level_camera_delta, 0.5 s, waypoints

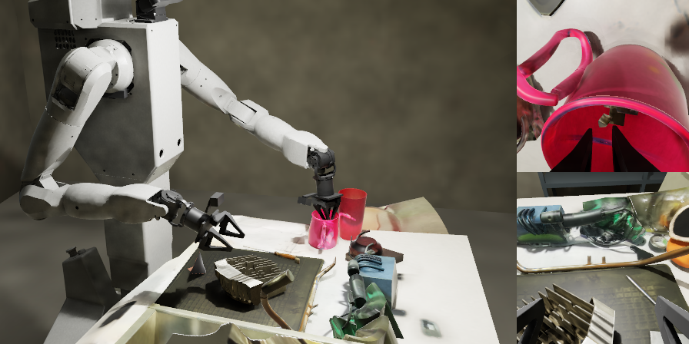R -65 732 1460, 88 36 -32, -34 -1 -94, 89. L 234 842 1831, 12 98 -16, -55 20 81, 16. Camera 931, 0 34 94, 100 0 0

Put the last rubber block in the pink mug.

R501498501 L474444485503518500511
